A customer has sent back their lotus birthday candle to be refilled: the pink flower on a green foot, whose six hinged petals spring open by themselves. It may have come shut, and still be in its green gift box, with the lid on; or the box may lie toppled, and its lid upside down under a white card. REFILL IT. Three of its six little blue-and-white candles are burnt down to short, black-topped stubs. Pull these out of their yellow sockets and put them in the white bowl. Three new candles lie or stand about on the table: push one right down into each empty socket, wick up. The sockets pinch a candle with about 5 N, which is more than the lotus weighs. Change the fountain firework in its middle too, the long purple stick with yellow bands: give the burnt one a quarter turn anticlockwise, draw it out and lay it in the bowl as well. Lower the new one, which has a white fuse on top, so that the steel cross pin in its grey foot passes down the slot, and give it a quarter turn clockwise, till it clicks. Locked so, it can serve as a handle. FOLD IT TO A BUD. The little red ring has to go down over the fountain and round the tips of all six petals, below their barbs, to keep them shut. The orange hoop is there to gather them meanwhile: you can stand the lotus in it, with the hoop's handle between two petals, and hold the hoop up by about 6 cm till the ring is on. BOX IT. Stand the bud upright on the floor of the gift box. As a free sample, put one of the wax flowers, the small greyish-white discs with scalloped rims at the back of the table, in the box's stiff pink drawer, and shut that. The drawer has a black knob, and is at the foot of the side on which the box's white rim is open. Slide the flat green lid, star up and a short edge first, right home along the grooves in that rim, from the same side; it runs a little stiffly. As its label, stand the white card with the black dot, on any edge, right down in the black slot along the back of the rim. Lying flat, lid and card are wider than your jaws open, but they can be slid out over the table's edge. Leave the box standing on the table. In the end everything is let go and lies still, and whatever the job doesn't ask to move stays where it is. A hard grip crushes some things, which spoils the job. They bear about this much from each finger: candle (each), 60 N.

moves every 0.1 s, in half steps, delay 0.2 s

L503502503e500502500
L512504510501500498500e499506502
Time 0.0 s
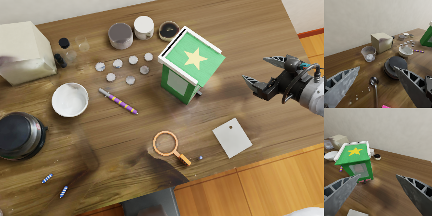C574 R569664329447556563577501564082e620586224 L358664271520556580597501475083e395604164

L526508520502502494500e501514504
L539510530502502492500e502522507
L552510542503502490500e502528509
L569510551503504488500e502532513
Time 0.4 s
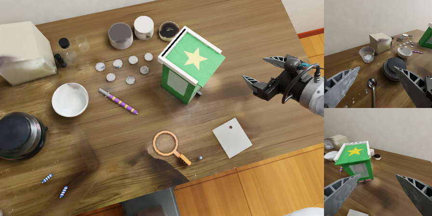C574 R569664329447556563577501564082e620586224 L362665273522555580597498475083e395606165

L580508561506508487500e501536519
L595502569506510487500e501540525
L607496576505512489500e499542531
L621486580505516489500e499542539
